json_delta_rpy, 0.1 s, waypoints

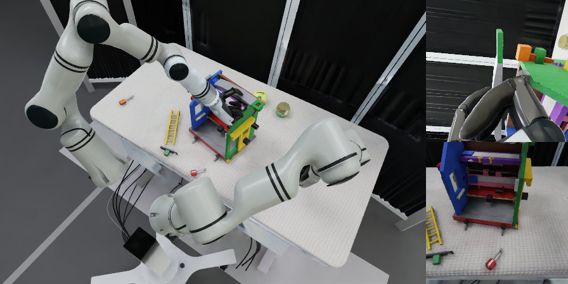R 413 -287 164, 55 82 -16, 15 -28 -95, 27, tips -16 96 110, -32 120 134, -29 87 77, -41 86 60, -60 81 54. L 442 -60 295, 100 -4 -3, -3 -10 -99, 12, tips 15 97 106, 40 108 135, 36 84 80, 48 85 63, 64 81 53. Camera -136 -338 976, 46 31 -83, 57 -82 0

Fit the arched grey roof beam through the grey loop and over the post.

{"right": {"position": {"x": 0.8, "y": 0.4, "z": -0.3}, "rotation": {"roll": 0.1, "pitch": 0.2, "yaw": 0.0}, "grip": 0.33, "thumb": {"thumb_x": 0.3, "thumb_y": 0.6, "thumb_z": -0.9}, "index": {"index_x": 0.1, "index_y": -1.0, "index_z": -0.3}, "middle": {"middle_x": 0.1, "middle_y": 0.0, "middle_z": -0.1}}, "left": {"position": {"x": 2.2, "y": 5.0, "z": -8.2}, "rotation": {"roll": -0.4, "pitch": 0.6, "yaw": 0.5}, "grip": 0.00, "thumb": {"thumb_x": 0.1, "thumb_y": -0.1, "thumb_z": 0.2}, "little": {"little_x": 0.0, "little_y": 0.0, "little_z": 0.1}}}
